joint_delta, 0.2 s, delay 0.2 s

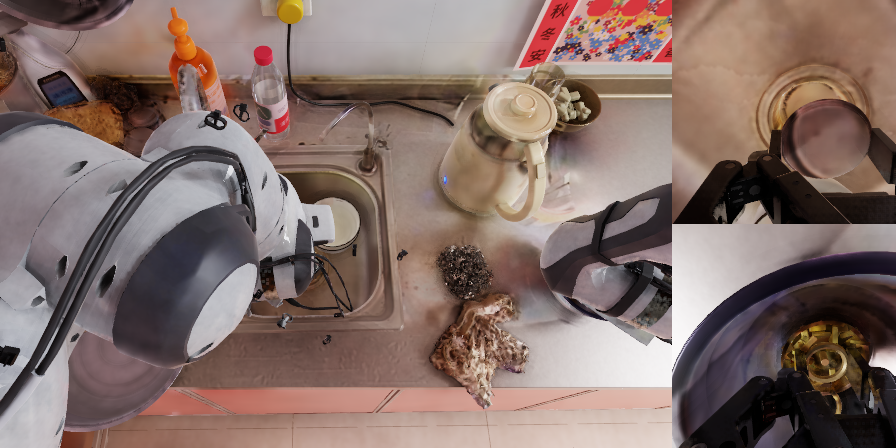R joints 13 10 -27 -162 16 176 7, 364 -438 24, 9 -7 -99, 62 78 0, 34. L joints -32 43 0 -129 -36 178 42, 461 68 -104, 9 -7 -99, 64 77 0, 65. Camera 93 8 818, 44 -2 -90, -2 -100 1

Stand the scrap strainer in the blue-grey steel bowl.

R500500500500503500497466 L503506499505500501502460
